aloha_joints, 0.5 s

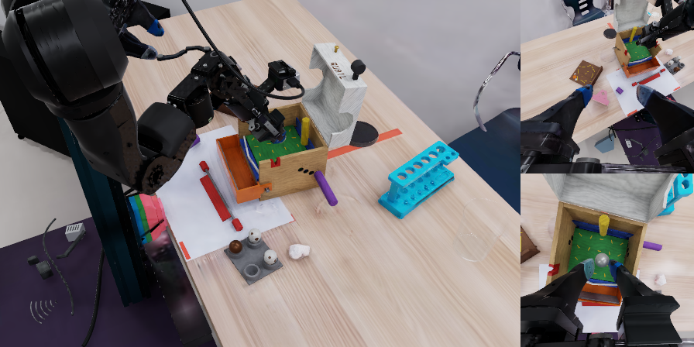R joints 11 -8 -35 80 -8 -30 -64, 319 0 108, 53 -1 -85, 8 -100 6, 23. L joints 72 -36 -34 128 -37 -24 9, 171 211 219, 73 -37 -58, -45 -89 1, 69. Camera -18 -644 771, 29 62 -73, 91 -43 0
[1.260, -0.624, -0.599, 2.229, -0.640, -0.410, 0.160, 0.74, 0.201, -0.133, -0.608, 1.399, -0.139, -0.528, -1.113, 0.24]

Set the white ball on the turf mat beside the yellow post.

[1.200, -0.559, -0.608, 2.224, -0.617, -0.470, 0.204, 0.75, 0.315, -0.145, -0.624, 1.176, -0.008, -0.543, -0.981, 0.14]
